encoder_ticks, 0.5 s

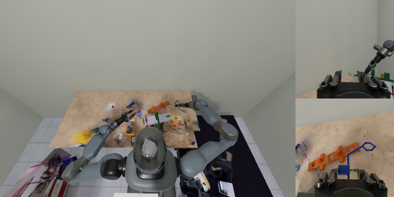R joints 24 31 -72 68 105 -39 -20, 649 -294 149, 44 55 -71, 27 -84 -48, 45. L joints 68 -29 -23 -110 -56 -7 32, 484 153 289, 61 -79 2, -79 -61 -3, 39. Camera -122 -9 1254, 62 3 -78, 1 -100 -3
2322,2403,1233,2826,3245,1605,1817,45,2826,1717,1788,798,1406,1966,2410,39

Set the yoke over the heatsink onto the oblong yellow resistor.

2342,2301,1235,2960,3441,1616,1749,0,2504,1536,2011,831,1551,2151,2419,40
